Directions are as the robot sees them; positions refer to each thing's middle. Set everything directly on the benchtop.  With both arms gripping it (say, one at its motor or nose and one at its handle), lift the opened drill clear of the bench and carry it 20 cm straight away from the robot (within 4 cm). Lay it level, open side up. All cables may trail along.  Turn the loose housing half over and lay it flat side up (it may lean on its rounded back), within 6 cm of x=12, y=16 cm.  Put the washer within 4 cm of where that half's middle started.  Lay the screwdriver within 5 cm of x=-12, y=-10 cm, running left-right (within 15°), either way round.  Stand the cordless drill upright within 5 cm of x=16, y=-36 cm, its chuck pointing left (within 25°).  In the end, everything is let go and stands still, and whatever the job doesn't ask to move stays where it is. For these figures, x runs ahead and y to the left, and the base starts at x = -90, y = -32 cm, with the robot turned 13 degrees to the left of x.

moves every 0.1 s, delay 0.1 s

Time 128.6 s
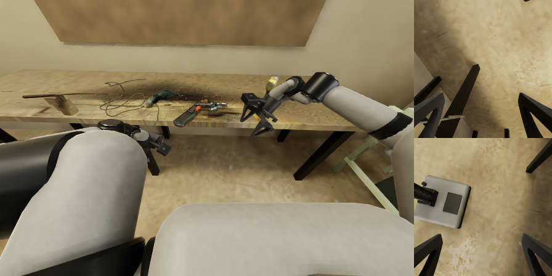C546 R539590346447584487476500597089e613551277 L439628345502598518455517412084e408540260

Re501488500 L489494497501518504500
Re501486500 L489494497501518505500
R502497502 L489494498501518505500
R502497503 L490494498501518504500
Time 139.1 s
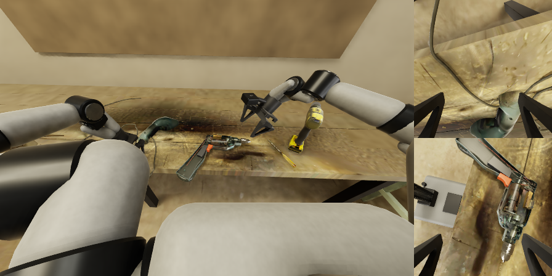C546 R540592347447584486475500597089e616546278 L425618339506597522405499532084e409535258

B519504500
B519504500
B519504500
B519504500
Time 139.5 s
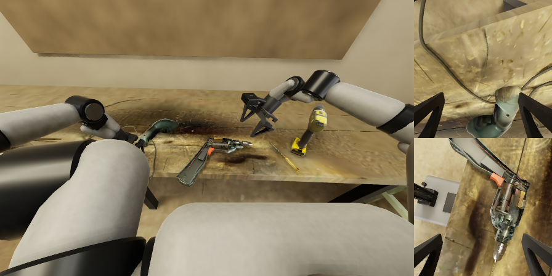C546 R543583349447584486475500597089e619538280 L428609340506597522405499531084e412527260

B519504500
B519505500
B519505500
B519505500
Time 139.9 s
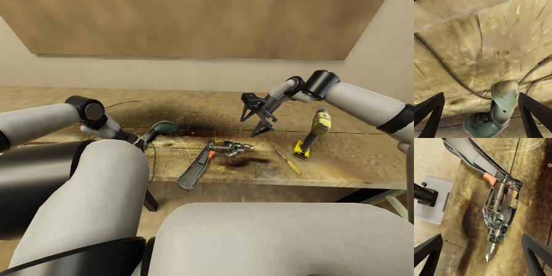C546 R537588346447584487475500597089e612543277 L422614338506597522405499532084e405532258

B519504500
B519504500
B518504500
B518504500
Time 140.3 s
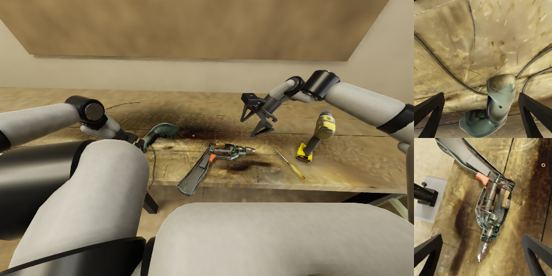C546 R539590348447584487476500597089e614544279 L424616341506597522405499532084e407533260

B518505500
B519505500
B519505500
B519504500
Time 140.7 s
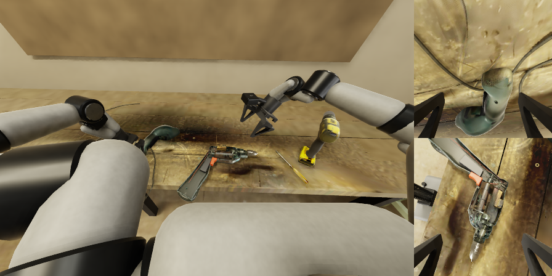C546 R538591350447584487475500597089e614546281 L423617342506597522405499532084e407535262

B519504500
B519504500
B519504500
B519505500
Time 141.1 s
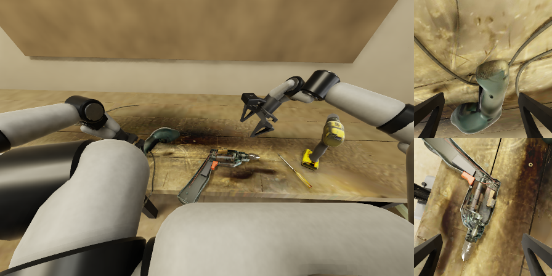C546 R541588348447584487476500597089e615543277 L426614341506597522406499533084e408532260

B519505500
B519505500
B519504500
B519504500
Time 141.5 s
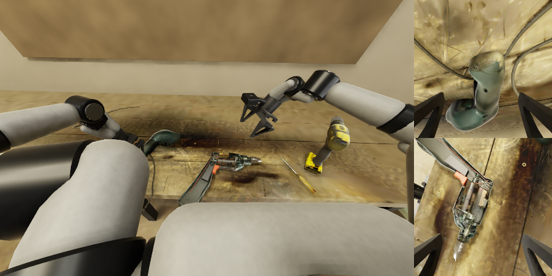C547 R540591346447584487477500597089e614546275 L425617339506597521406499533084e407535259

B518504500
B518504500
B518505500
B519505500
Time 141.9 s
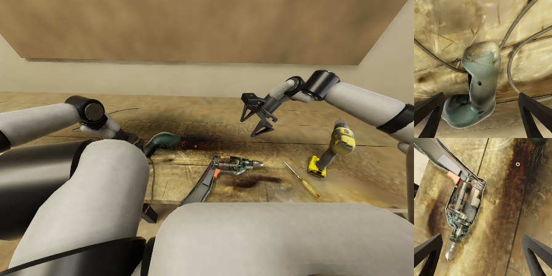C546 R541588348447584487475500597089e616543278 L426614340506597522405499532084e409532259

B519505500
B519504500
B514503500
B509502500
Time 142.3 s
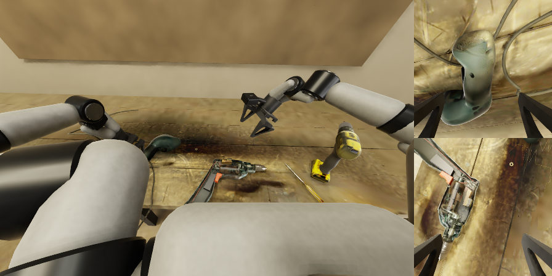C546 R538589348447584487476500597089e613543277 L423615341506597522406499533084e406533261

hold
hold
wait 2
L501502501500500500490
L502504502500500500490
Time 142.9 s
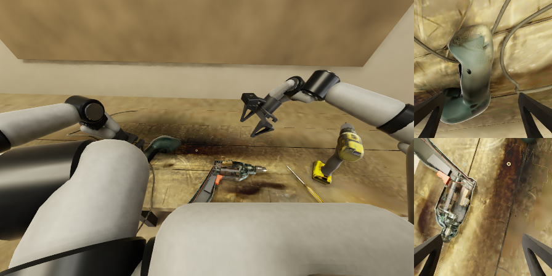C546 R540591350447584486475500597089e616546282 L425617342506597522405499531082e409536261

L504506503500499499495
L503507503
L502506503
L502506503
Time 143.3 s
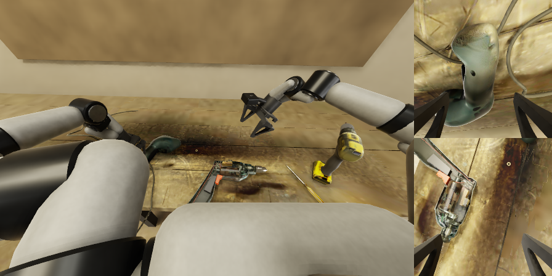C546 R540591350447584486475500597089e616546282 L427620342507597521405500531073e409540261

L501506503
L501506504
L502506503500499501500
L502506503
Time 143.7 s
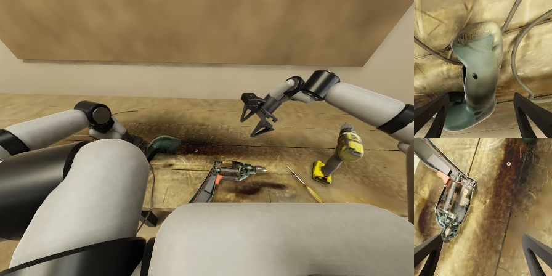C546 R540591350447584486475500597089e616546282 L428622343507597521405500531073e409544262

L502506503
L501504503
L500504502
L499504503
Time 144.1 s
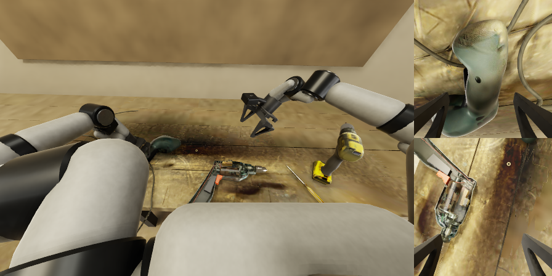C546 R540591350447584486475500597089e616546282 L430625344507597521405500530073e409548263

L499506502
L501507501
L500507502
L499507502
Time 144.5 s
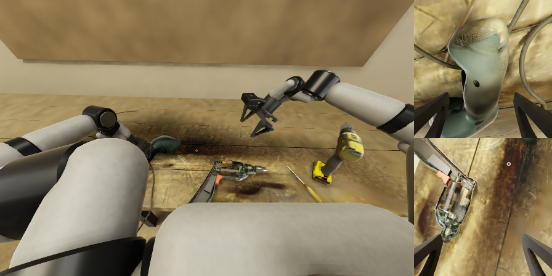C546 R540591350447584486475500597089e616546282 L429627345506597522405499530073e410551263

L501507501
L501506502
L501506502
L501506501
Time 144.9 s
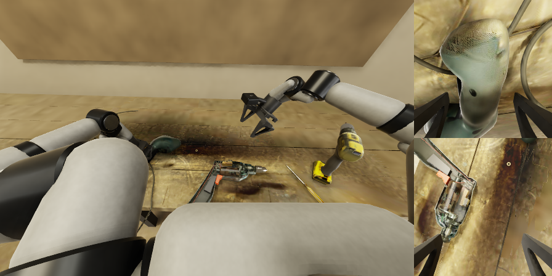C546 R540591350447584486475500597089e616546282 L429631345506597522405499530073e410554264

L502506501
L501505502
L502504502
L501502502
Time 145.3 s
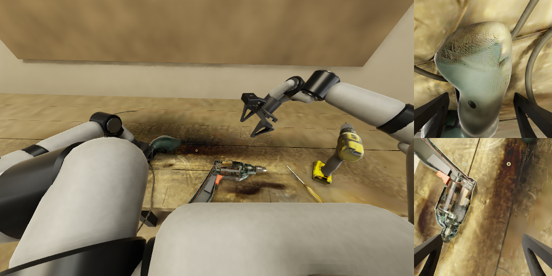C546 R540591350447584486475500597089e616546282 L429633346506598521405499530073e411556264

L501502501
L501503501
L501503501
L501503501e501498503
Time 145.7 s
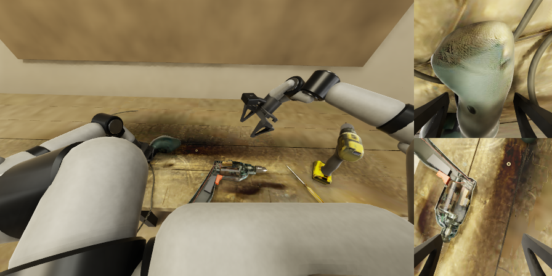C546 R540591350447584486475500597089e616546282 L429635346506598521405499530073e411557265

L501503502e501497503
L500502503
L500501504
L501502502
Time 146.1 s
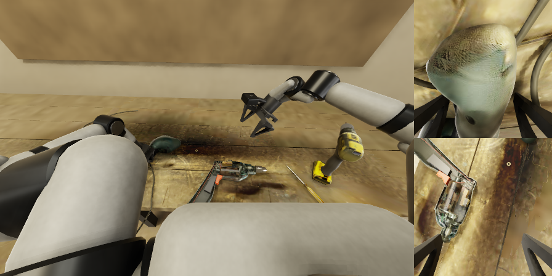C546 R540591350447584486475500597089e616546282 L429636346505598521405499530073e412557265

L502503501
L501504502
L500500500
L500500500
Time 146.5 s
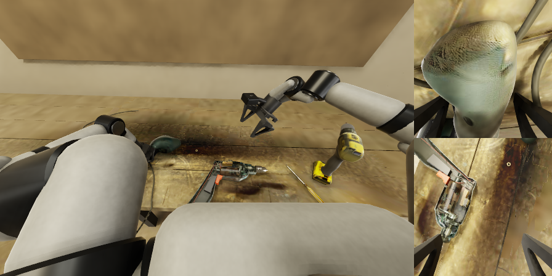C546 R540591351447584486475500597089e616546282 L430637347506598521405499530073e412558266

hold
hold
L500499499
L500497499
L499498499500500500460
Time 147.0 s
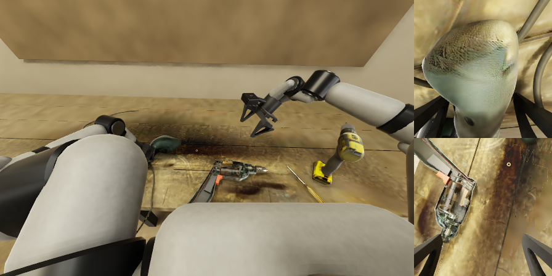C546 R540591350447584486475500597089e616546282 L430637347507597521405500530073e412558266

L499499499500500501460
L499499500500500500460
L499499500500500500460
L499499500500500500460
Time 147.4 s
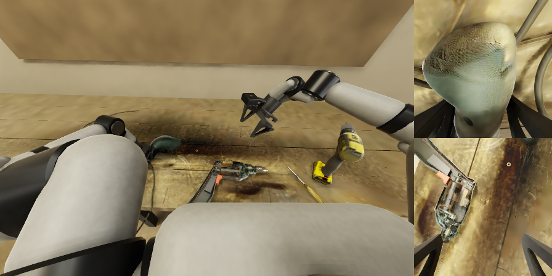C546 R540591350447584486475500597089e616546282 L430637346506598521405500530055e412558266

L500499500500500500460
hold
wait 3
R492498502505499503500 L500484500
R484496505510498505500 L500469500
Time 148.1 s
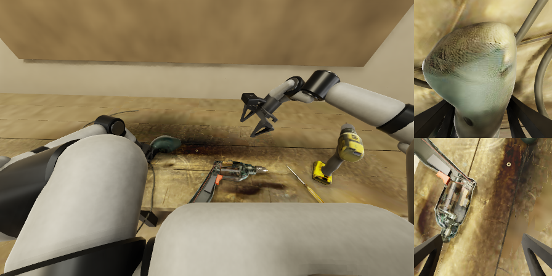C546 R540591351447584487475499597089e616546281 L430637346507598521405500530055e412557265

R485498502509498505500 L498468502
R484497503510497506500 L498466506501499500490
R481496506513497507500 L503466504500499497490
R477496505514496508500 L510467507499497491490
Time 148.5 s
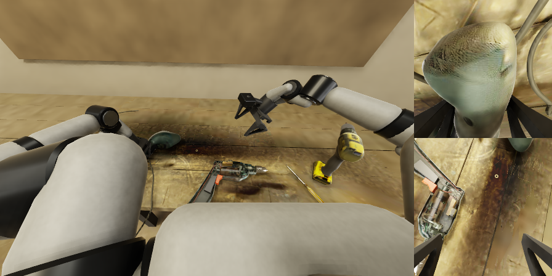C546 R533590353440580497473483595089e616549281 L431626346509598520404503529055e411551265

R477496505515496508500 L514471509498495486490
R477495506515496508500 L519477508497494482490e502495507
R477495506515496508500 L523479508498495481490e503496507
R476494506515497508500 L522478509498495482490
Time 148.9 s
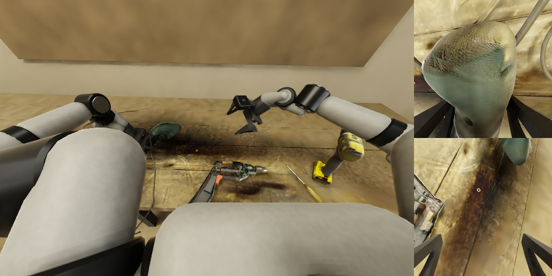C546 R525589355431572509471462588089e616554280 L436617348526595517405522522055e411549267

R476494505515497509500 L522478510498495482490
R476494504515496509500e495513502 L522478509498495481490
R476495505515496508500e493513504 L522478509498495481490
R476496506515496508500 L521477509497495482490
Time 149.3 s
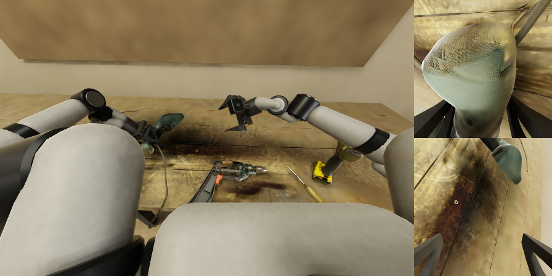C546 R515587358422560520474440576089e614560281 L445611350547586517412546514055e412550269

R478495508515497508500 L522477509497495481490
R478499505513497508500 L522478509498495482490
R477498505513497508500 L522480507497495482490
R477497506514496509500 L522479508497495482490
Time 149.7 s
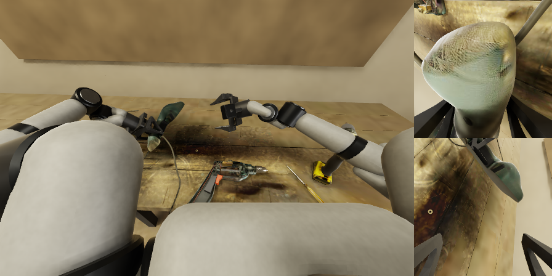C546 R507584361416546528478423560089e610568283 L453604353567572517426567505055e413551271

R477497506514496509500 L520478510498494482490
R477498506514497508500 L520478510498494482490
R476496505514497508500 L520479508497494482490
R476495504514497509500 L520479509497495482490
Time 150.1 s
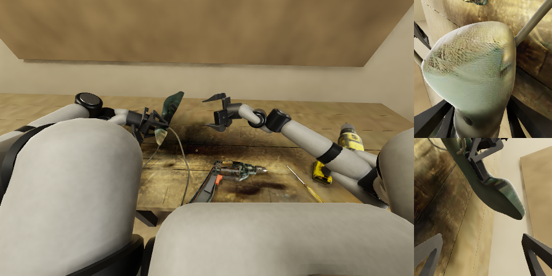C546 R498583363410529531485410541089e603576285 L461597356582554521446584496055e414552273

R477496505514496509500 L519478509498495483490e502509501
R476497505514496508500 L520478509498494482490e502510500
R476496506514497508500 L521479507497494482490
R484497502508498505500 L513489503498497489490
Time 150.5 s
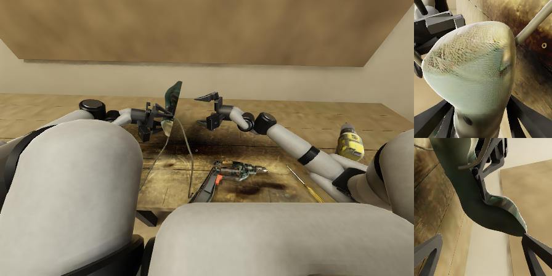C546 R489581366406512531495402521089e595583288 L468589360590534527468594489055e414555273

R493499499502499502500 L512489503498498490490
L512486505499497489490
L513484506499497488490e502512498
L509488503499498492490e501511498
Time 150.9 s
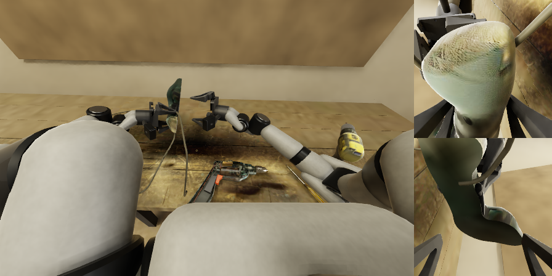C546 R486580366405507530498402517089e591585289 L473586361593522530482597485055e415557273

L507493502499499494490
L507493501499499494490
L507490503500498493490
L508490502500498493490
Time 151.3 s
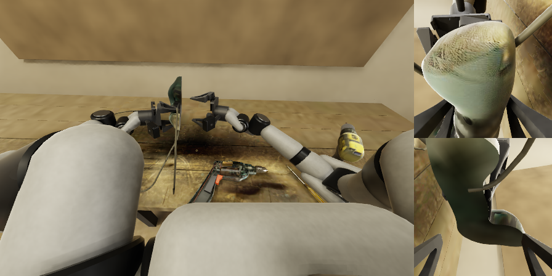C546 R486581366405507530498401517089e591585289 L475584362594514532491598483055e415560272

L508489502499498493490
L507490502499499493490
L505491501500499495490e502508499
L503493501500500497490e501507498
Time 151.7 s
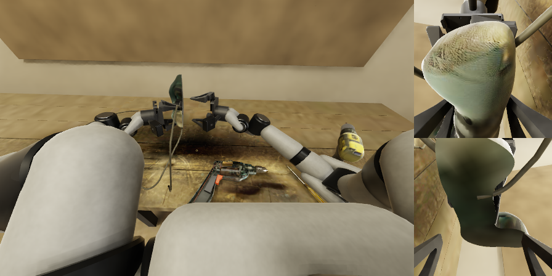C546 R486581366405507530498401517089e591585289 L478582363594508534498598482055e415561272

L502497500
L502497500
L501496500
L501497500
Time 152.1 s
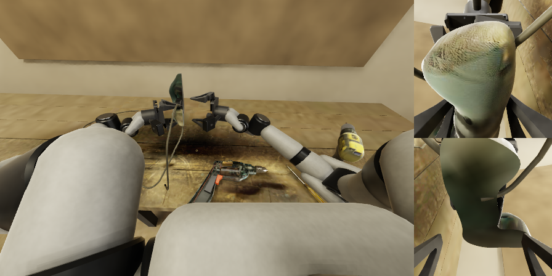C546 R486581366405507530498401517089e591585289 L478581363594507534500598482055e416563271

L501496500
L501497500
L500497500
L501496500
L501497500
L501497500
L501496500
L501496500
L501496500
L501496500
L501496500
L501496500
L501497500
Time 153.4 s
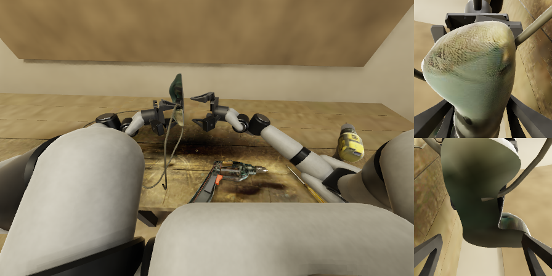C546 R486581366405507530498401517089e591585289 L478581363594506534500598482055e416563271

L500497500
L500497500
L500498500
L500498500
L500498500
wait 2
R489501502
R479502504499500501500
R474501503
R479498503
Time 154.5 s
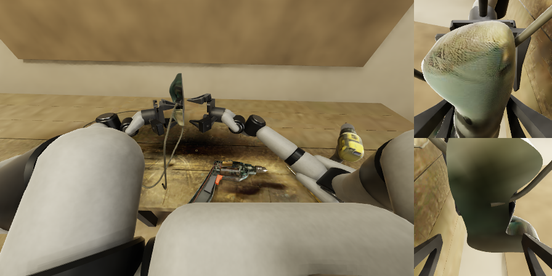C546 R482583367405508530498402518089e588586290 L479581363594506534500598482055e416563272

R489496504
R491496504
R491497505
R489497504
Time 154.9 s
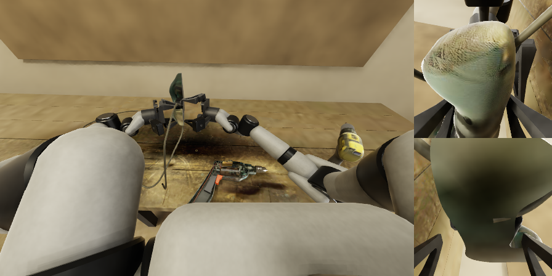C546 R477583368405507530498402518089e583587292 L479581363594506534500598482055e416563272

R490496503
R492496503
R492497503
R492497503
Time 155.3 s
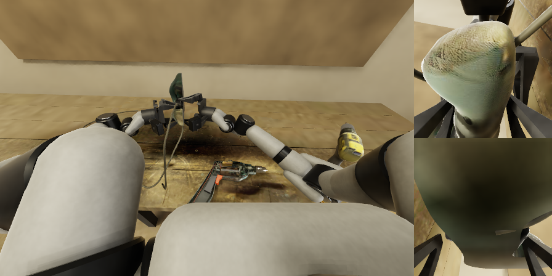C546 R474583369405507530499402518089e581587294 L479581363594506534500598482055e416563272

R493497502
R496496502500501500460
R498496501499501500460
R498497500500500500460
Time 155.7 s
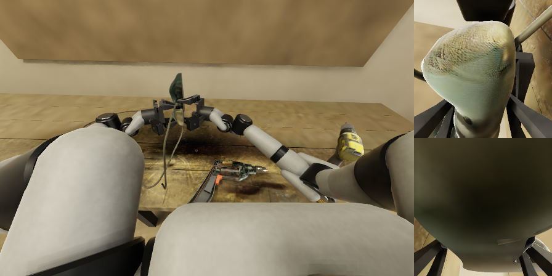C546 R472583370405507531499402519066e579587294 L478581363594506534500598481055e416563272

R498497499500499500460 L500498501
R498496498500499500460 L500497501
R498496498500499500460 L500497501
R498497498 L500497501
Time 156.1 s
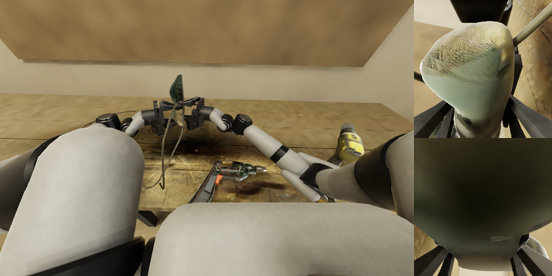C546 R472583370405507531499402519057e579587294 L478582363594507534500598481055e416563272

R498497498 L500497501
R498496498 L500497501
R498496498 L500497501
R498497498 L500497501
R498497498 L500498501
R498497498 L500498500
R498497498 L501498500
R498497498 L500498500
R498497498 L500498500
R498497498 L500498500
R498497498 L500498500
R498497498
R498498498
R498499499
R499499498
R498499498
R499499498
R499499499
hold
R498499498
R498499498
R499499498
R499499498
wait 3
L500499500500500500528
L500499500500500500528
